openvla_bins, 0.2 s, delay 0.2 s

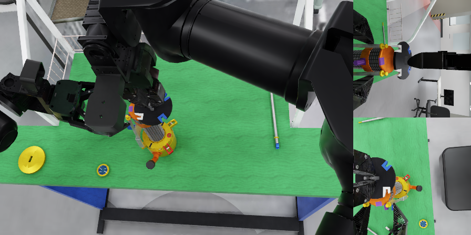R -52 -30 681, 17 38 91, -98 -6 21, 6. L -95 -11 747, 98 17 4, -15 92 -37, 57. Camera 874, -16 -39 -91

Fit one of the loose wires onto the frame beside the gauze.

124 128 131 128 128 129 0 128 128 128 128 128 128 44
